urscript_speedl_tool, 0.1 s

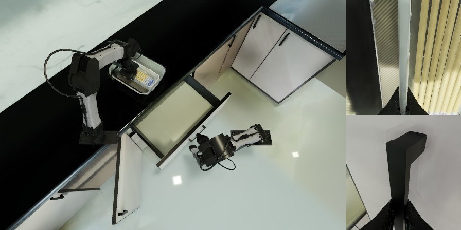R 164 1106 287, -40 50 77, -37 -86 36, 13. L -230 913 580, 0 100 -1, 56 1 83, 4. Camera 1358, 0 93 36, 100 0 0

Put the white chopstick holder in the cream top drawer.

speedl(in_tool([0.000, 0.000, 0.000, 0.00, 0.00, 0.00]), a=5) # right
rq_move(255) # right
speedl(in_tool([-0.002, -0.011, -0.078, 0.04, -0.02, 0.00]), a=5) # left
rq_move(255) # left
